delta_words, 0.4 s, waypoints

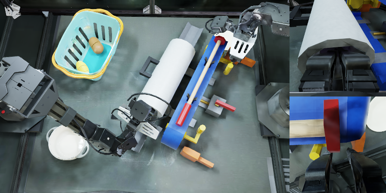R 307 754 443, 0 100 0, 47 0 88, 26. L 23 796 282, 53 37 76, 82 -1 -57, 0. Camera 855, -1 93 36, 100 1 0

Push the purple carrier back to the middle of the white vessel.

R away 1 tipaway 0 open 1 L left 7 down 2 near 7 ccw 1
